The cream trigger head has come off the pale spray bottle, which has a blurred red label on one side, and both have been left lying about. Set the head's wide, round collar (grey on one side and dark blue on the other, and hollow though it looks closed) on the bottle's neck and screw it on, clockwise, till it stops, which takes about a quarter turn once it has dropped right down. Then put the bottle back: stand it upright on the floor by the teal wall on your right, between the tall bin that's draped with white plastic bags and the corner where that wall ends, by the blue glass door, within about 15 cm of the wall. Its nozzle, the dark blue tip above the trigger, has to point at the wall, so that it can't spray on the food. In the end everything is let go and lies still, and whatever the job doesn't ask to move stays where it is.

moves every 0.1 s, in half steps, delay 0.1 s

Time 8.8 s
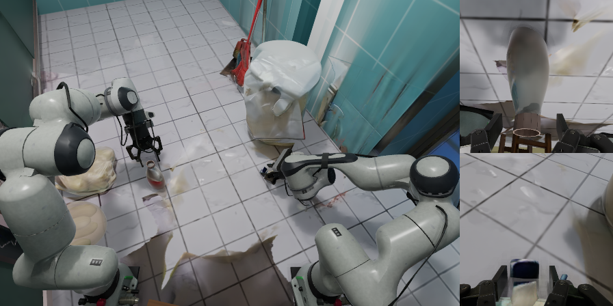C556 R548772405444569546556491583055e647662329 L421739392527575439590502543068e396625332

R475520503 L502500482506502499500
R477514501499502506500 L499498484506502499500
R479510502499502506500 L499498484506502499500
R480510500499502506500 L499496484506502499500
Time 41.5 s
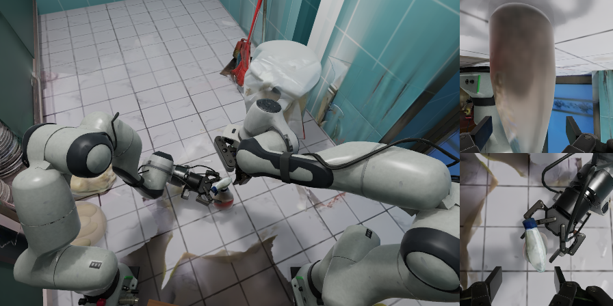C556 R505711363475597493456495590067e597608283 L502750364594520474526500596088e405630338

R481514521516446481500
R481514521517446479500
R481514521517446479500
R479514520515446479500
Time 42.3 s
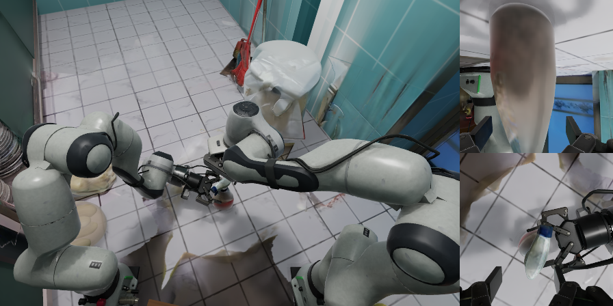C556 R502713362488599495416492553067e591607286 L502750363594520474527500596088e405630338

R481516521513446478500
R481518523513446478500
R483514523510462482500 L500500500500500502460
R485510523507476485500 L500500500500500502460
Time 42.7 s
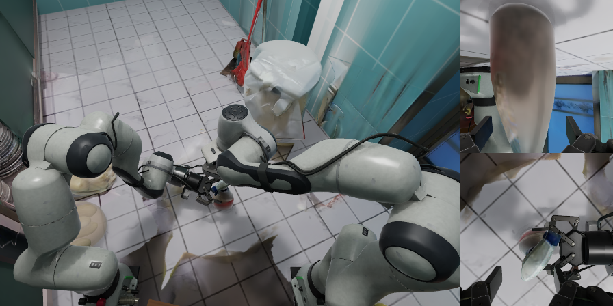C556 R501715361495600497404496529067e588607288 L502750363594520474527500596087e405630338

R491506525506488489500 L500500500500500502460
R493504525506494489500 L500500500500500502460
R493504523506496491500 L500500500500500502460
R493504523506496491500 L500500500500498500460
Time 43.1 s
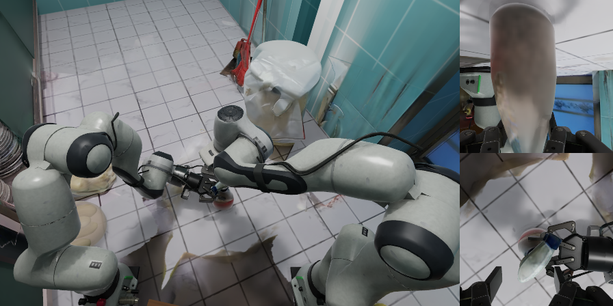C556 R500716361497600497403497523067e586607289 L502750363594521474527500596047e405630337

R492504521506498493500 L500498500500498500460
R493506515503500495500 L500498500500498500460
R496504509
R499502504
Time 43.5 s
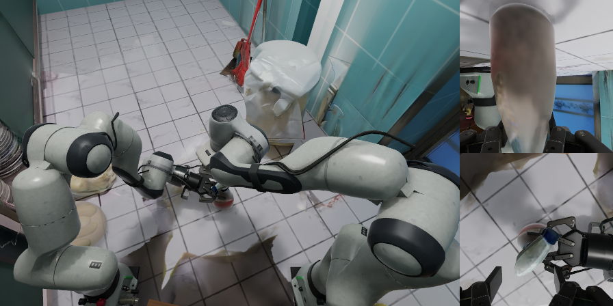C556 R499716364500600500402500520067e583608290 L502750363594521474527500596046e405630337

hold
R503496497
R503496497
R503496495
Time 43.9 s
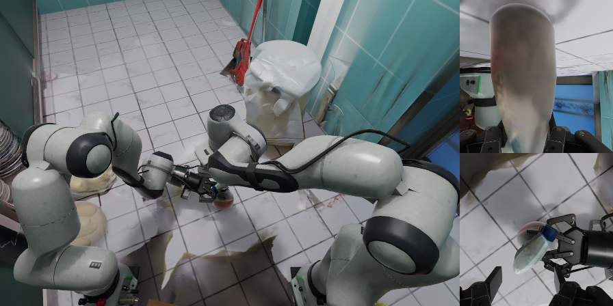C556 R499717365501600500402501521067e582608291 L502750363594521474527500596046e405630337

R503496495
R503496495
R503496495
R503496495
R503498495
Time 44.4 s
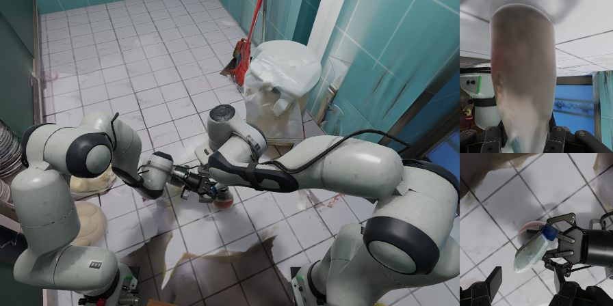C556 R499717365501600500402501522067e582608291 L502750363594521474527500596046e405630337

R503498497
R503502497
R503504497
R503504497
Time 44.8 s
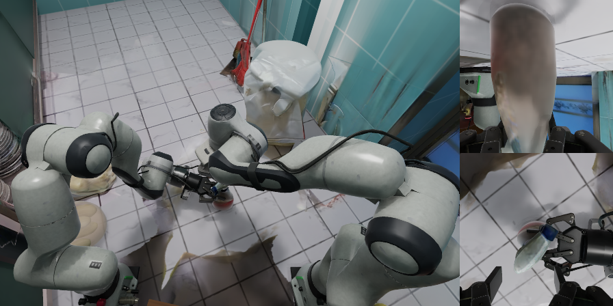C556 R499716365500600500402500522067e583608290 L502750363594521475526500597046e405630337

R503504497
hold
hold
hold
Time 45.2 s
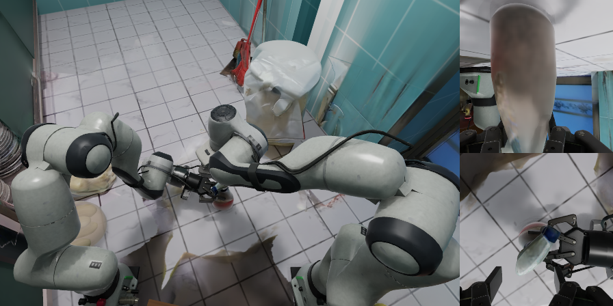C556 R500716364501600499402501522067e583608290 L502750363594521475526500597046e405630337

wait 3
R497502503
R498504502500514500500
R498508500500528500500
R498510500500538500500
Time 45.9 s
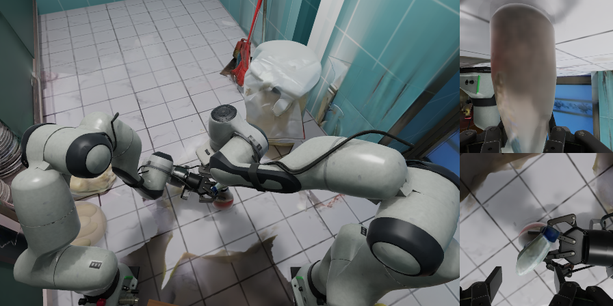C556 R500716364500600500403500525067e583608290 L502750363594521475526500597046e405630337

R498512500500544500500
R498516500500546500500
R498516500500546500500
R498520502500546500500
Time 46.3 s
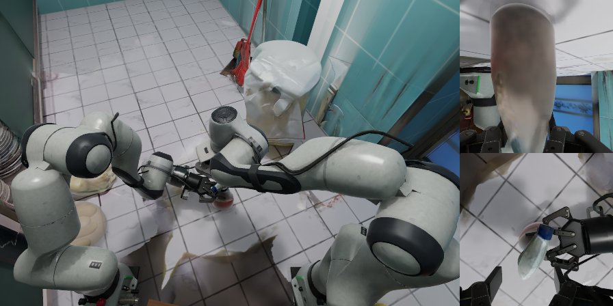C556 R499718363500600500411500546067e583608290 L502750363594521475526500597046e405630337

R498520502500546500500
R497528503500544500500
R497536505500540500500
R498542508500526498500
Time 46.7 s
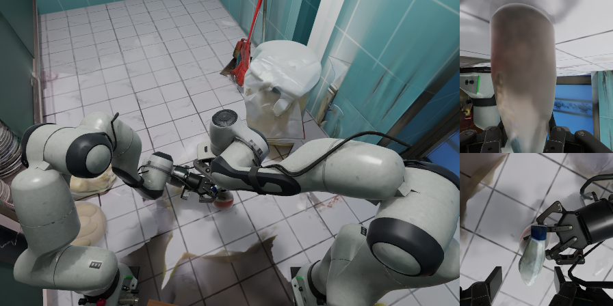C556 R499720362499600500424499565067e583608290 L502750363594521475526500597046e405630337

R498542510498516498500
R498540512498508498500
R495536513
R496534511
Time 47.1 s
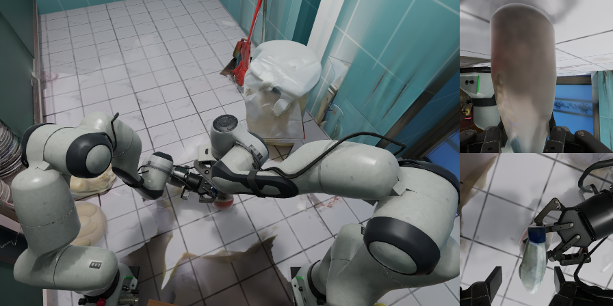C556 R500724362500600500430499571067e582608291 L502750363594521475526500597046e405630337

R496532511
R496530509
R494526509
R494520509
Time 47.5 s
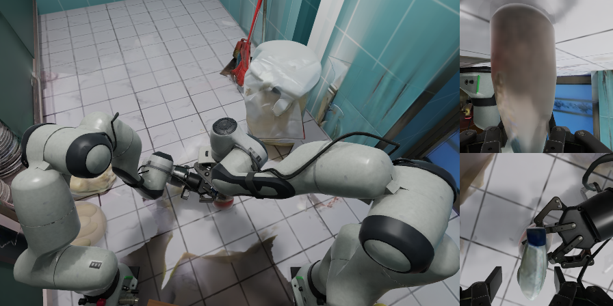C556 R500727362500600501430499571067e581608291 L502750363595521475526500597046e405630337

R494516509
R494514509
R494512509
R494512509
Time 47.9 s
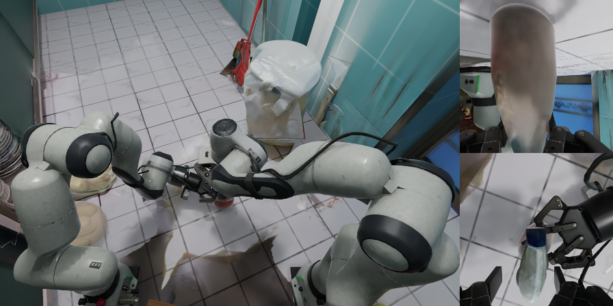C556 R500728362500600501430500571067e580608291 L502750363595521475526500597046e405630337

R492508507
R491502504
R491496504
R493494503
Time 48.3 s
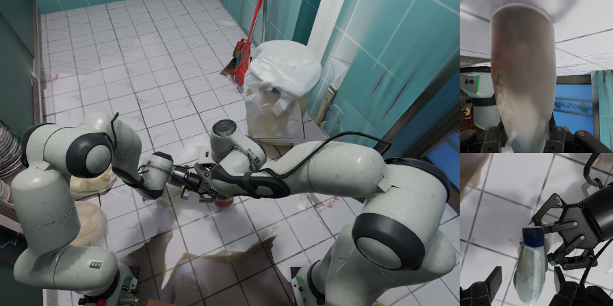C556 R500730363500600500431500573067e578608292 L502750363595521475526500597046e405630337

R498494502
hold
R502498498
R505500497
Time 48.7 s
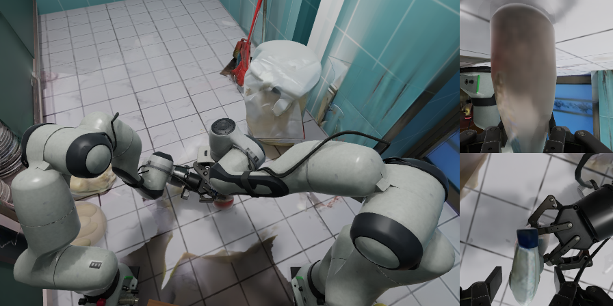C556 R498730364500600500431500573067e578609292 L502750363595521475526500597046e405630337

R505500497
R504500499
hold
hold
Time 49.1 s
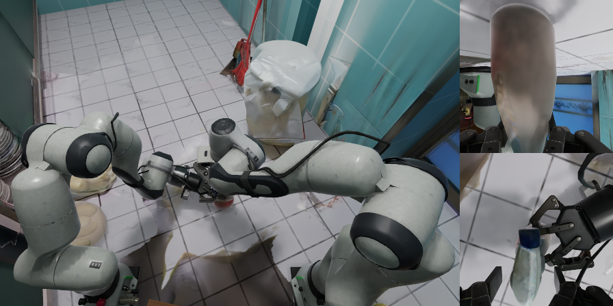C556 R499730363500600500431500572067e578609292 L502750363595521475526500597046e405630337

hold
hold
R500498500500500500460
R500498500500500500460
R500498500500500500460
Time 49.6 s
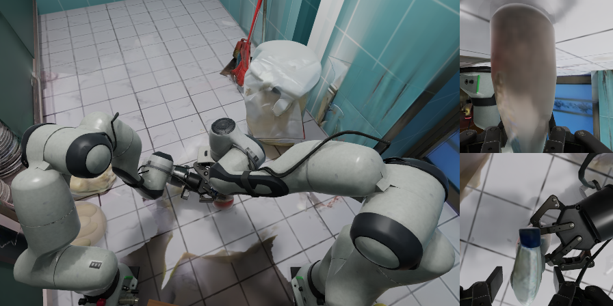C556 R499730363500600500431500572057e578609292 L502750363595521475526500597046e405630337

R500500500500500500460
R500500500500500500464
R500500500500500500464
R500500500500500500464
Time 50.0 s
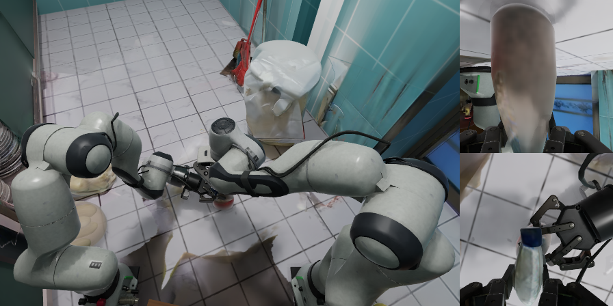C556 R499729363500600500431501572036e578609292 L502750363595521475526500597046e405630337

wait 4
R500506500
R500510500
R500512498500514500490
R498516498500528500490
R498516498500542500490
R498516498500550500490
R498514498500554500490
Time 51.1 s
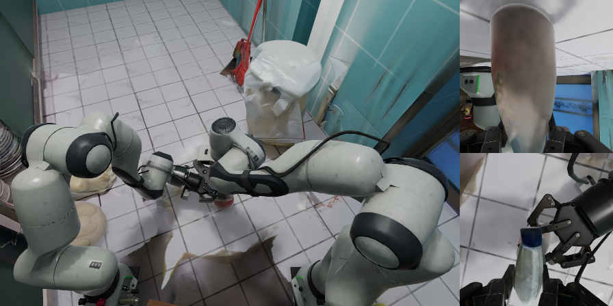C556 R499729363500600499439501580036e578609292 L502750363595521475526500597046e405630337

R498514498502554498490
R498514498502554498490
R498514498500556498490
R498514498500556498490
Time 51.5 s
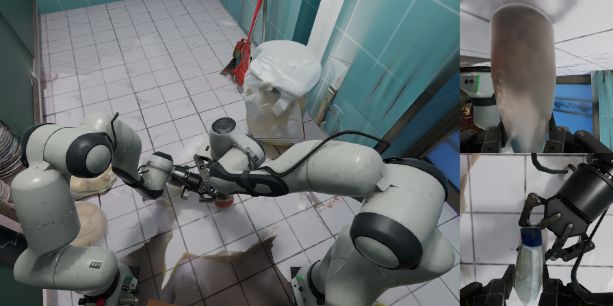C556 R498729363500600499461500592036e578609292 L502750363595520475526500597045e405630337

R498514498500556498490
R500514498500556498490
R500514498500556498490
R500514498500556498490
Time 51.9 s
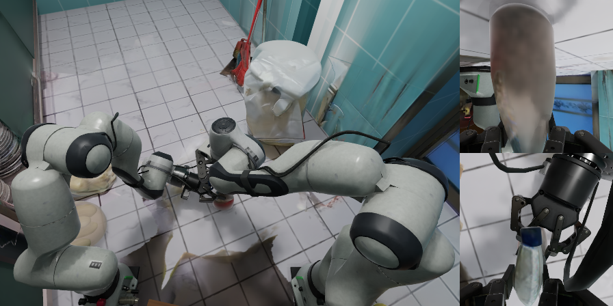C556 R498730363499600500485500599036e578609292 L502750363595520475526500597045e405630337

R500514498500558498490
R500514498500544498490
R501514496500530498490
R501514496500518498490
